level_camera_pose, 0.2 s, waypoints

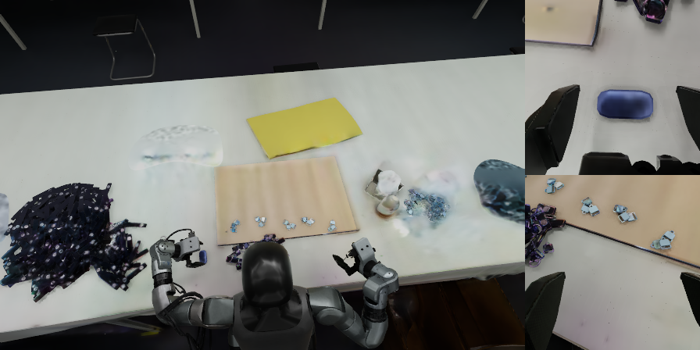R 276 934 289, -44 60 67, 87 9 49, 82. L -233 1052 314, 66 74 13, 20 -1 -98, 72. Camera 1099, 0 84 53, 100 0 0
R569734322456560567587509549082 L442763329566574513520499402072

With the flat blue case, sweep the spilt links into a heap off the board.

L442763328566574513520500402072
